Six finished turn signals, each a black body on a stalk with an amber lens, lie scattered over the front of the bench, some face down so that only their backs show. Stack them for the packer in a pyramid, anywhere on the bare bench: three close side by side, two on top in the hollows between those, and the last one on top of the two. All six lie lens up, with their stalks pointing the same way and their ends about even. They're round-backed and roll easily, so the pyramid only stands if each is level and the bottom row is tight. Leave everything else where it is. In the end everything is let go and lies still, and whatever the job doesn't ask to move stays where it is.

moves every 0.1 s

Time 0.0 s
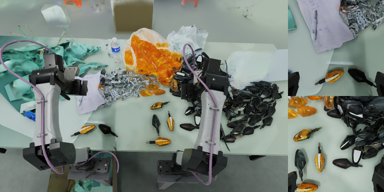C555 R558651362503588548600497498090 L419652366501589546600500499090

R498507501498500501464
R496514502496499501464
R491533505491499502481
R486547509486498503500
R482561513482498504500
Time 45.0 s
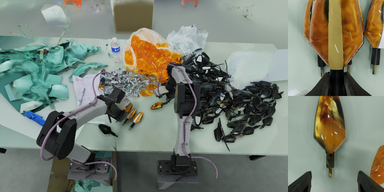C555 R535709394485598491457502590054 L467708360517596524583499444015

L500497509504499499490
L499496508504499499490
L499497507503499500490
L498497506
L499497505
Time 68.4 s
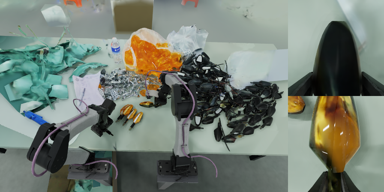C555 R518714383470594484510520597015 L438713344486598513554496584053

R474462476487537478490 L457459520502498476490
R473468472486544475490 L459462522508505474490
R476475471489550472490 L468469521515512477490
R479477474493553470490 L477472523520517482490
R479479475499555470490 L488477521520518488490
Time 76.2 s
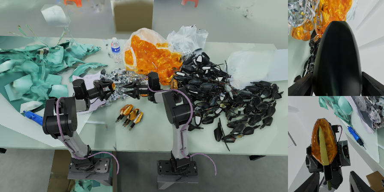C555 R469682392401512507508591458035 L455681396583513554493406534053

R485480486512490506500
R491484489510492505500
R496485493509493505500
R498486493508494504500
R498487493508494504500
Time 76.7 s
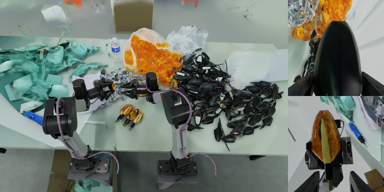C555 R467681390401510505507592461035 L455681396583513554493406534053

R498487493508494504500
R498488494507494503500
R498492496505496502500
R499494498504497501500
R499496499503499501500
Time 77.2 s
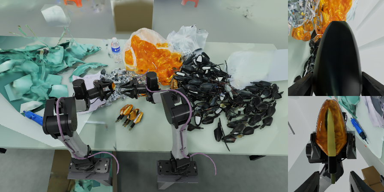C555 R466678388400507500506594466035 L455682396583513554493406534053

R499498500
hold
hold
hold
hold
R494501499499502500500
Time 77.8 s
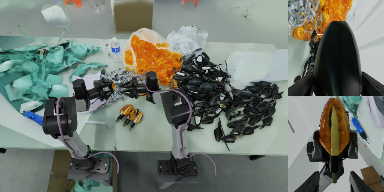C555 R466677388400506500506594468035 L455682396583514554493406534053

R488501497499504501500
R480500495499503502500
R475501493498502502500
R475502494497503502500
R477502496497503501500
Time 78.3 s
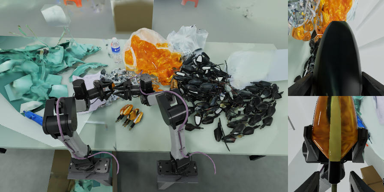C555 R456676384400504498504595469035 L455682396583514554493406534053

R485501499497504500500
R491501502497504500500
R497501505498504500500
R499500505498504500500
R500501505498503500500
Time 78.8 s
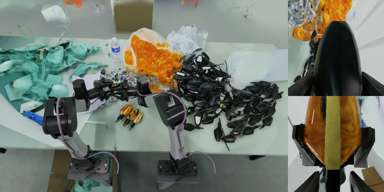C555 R453677383400504500504595469035 L455682396583514554493406534053

R500501504498502500500
R500501503
R500500503
R500500503498502500464
R500500502499501500465
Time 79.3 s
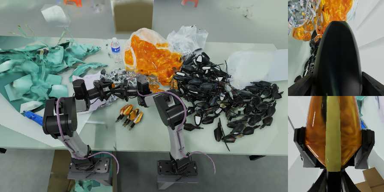C555 R453677384400504501504595468015 L455682396583514554493406534053

R500500501499501500485
R500500501499501500485
R500500501500501500485 L500500500499500500519
L500500500499500500519
R506501503 L494499498500500500517
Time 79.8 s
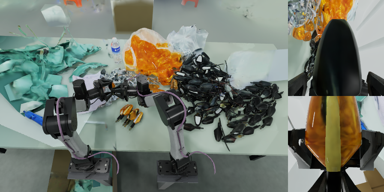C555 R453677384400504502503594467016 L455682396583514554493407535070

R512500503 L488498497
R519502502498503498490 L482497494
R523503500496507497490 L477496492500500500500
R525506490488515489490 L472493488
R524501482484521483490 L469491486
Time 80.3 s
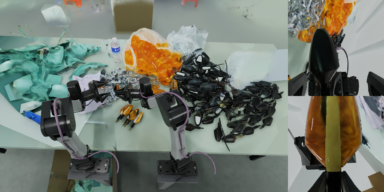C555 R459682384402513512506589455016 L446683394581515556492407536070

R521495478484523475490 L474491487502503500500
R518499477484523469490 L482491489502504500500
R517515474482520462490 L493491492502505500500
R520528473480517456490 L498490494502504500500
R523530471482513449490 L500490497503503499500
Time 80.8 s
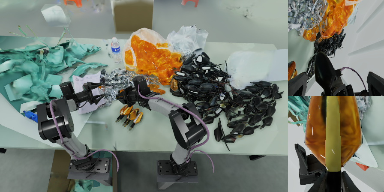C555 R462681376419551528524573436016 L440683391582516555493407537070

R527529467485509445490 L500489498503503499500
R530527463489502441490 L499489499503502500500
R533533462490498438490 L499490499503502500500
R537539462491493436490 L499491500
R541538461494490436490 L499493500
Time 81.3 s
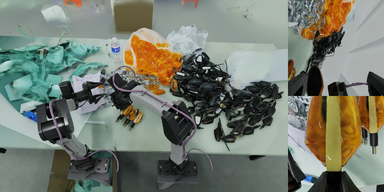C555 R461687366466591523562540433016 L440681391583514554493407535070

R543530465497487442490 L500497500
R542522470499486448490
R539517479500489460490
R534515487500491469490
R530513492500495479490
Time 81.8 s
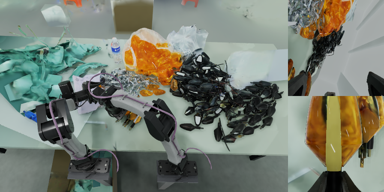C555 R466697358508597523582507443016 L440681391583514554493406535070

R524513495500497486490
R520509496499498490490
R517506495499498491490
R514502496499498493490
R514502495498498493490
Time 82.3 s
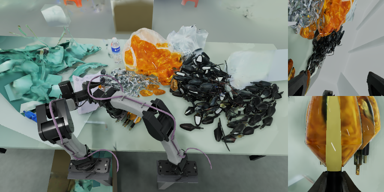C555 R468699358512596524583504444016 L440681391583514554493406535070

R514502494498498493490
R515502494498498493490
R514502494498498493490
R511500495498499494490
R507498497499499497490
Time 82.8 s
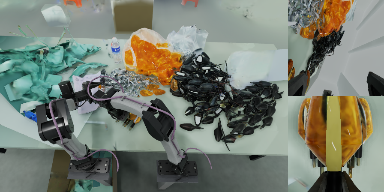C555 R471700357517596523584498445016 L440680391583514554493406535070

R503498498
hold
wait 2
R498504500
R497510500
R497513500
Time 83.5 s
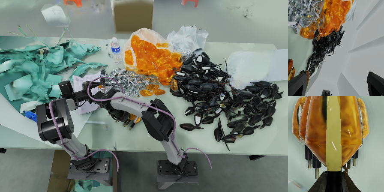C555 R473701356519596522584496446016 L440680391583514554493406535070

R496513502
R495509503
R495506503501501503490
R495504503
R496503503
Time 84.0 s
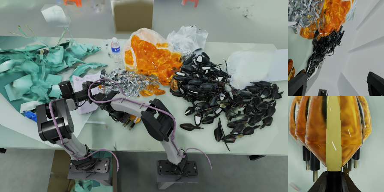C555 R473703356518596522584496446016 L440680391583514554493406535070

R496502503
R496502502
R497502502
R498502501
R499502500
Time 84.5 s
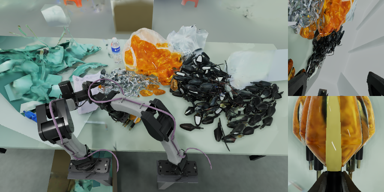C555 R471703357517596524584498446016 L440680391583514554493406535070

R500502500
R500502499
R500502499
R500502498
R500502499
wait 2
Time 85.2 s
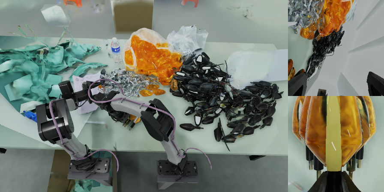C555 R471704357517596523584498446016 L440681391583514554493406535070

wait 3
R500501500
R500503500
R500505500
R500506500
R500505500
R499503501
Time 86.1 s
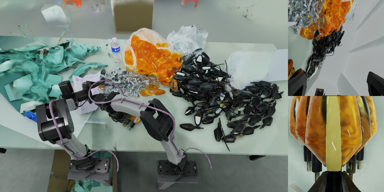C555 R472706356517596523584498446015 L440681391583514554493406535070

R499501501
hold
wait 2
R500500500500500500515
R500500500500500500515
R500492500500500500513
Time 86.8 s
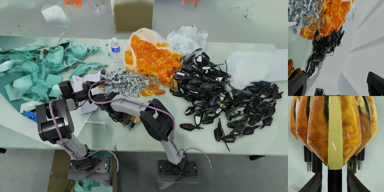C555 R471706357517596523584498446029 L440681391583514554493406535070

R499484499
R497464496500500500531
R495446494500500500531
R496441489499500500516
R499444484
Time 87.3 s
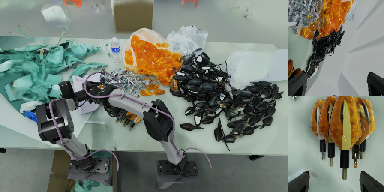C555 R467691357513596525584503446060 L440680391583514554493406535070

R505461482497500496500
R507473484496500495500
R509489487496500494500
R507496491497500495500
R505499493498500497500
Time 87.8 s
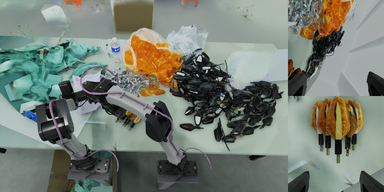C555 R468682354516596523584500446060 L440680391583514554493406535070

R503498495
R502498497
R502498497
R501498497
R500498498
